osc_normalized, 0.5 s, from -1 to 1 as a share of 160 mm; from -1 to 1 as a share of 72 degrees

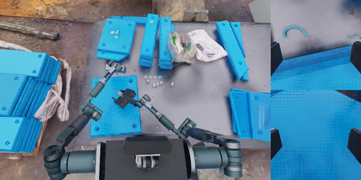R 459 163 173, 50 57 -66, 73 -68 -3, 80. L 681 159 139, 28 -10 -96, -15 -99 6, 80. Camera 27 42 1396, 36 -2 -93, -3 -100 1

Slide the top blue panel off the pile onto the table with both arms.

[0.004, -0.003, -0.087, 0.001, 0.001, -0.001, 1.00, 0.000, -0.005, -0.072, -0.004, 0.000, 0.008, 1.00]
